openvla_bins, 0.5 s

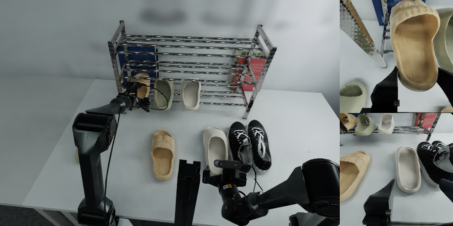R 197 216 795, 8 -27 96, 100 6 -6, 100. L -157 -47 1017, 5 -1 100, 100 3 -4, 75. Camera 806, 0 -70 -72

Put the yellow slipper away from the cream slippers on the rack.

128 128 128 128 128 128 255 131 126 142 129 125 127 89
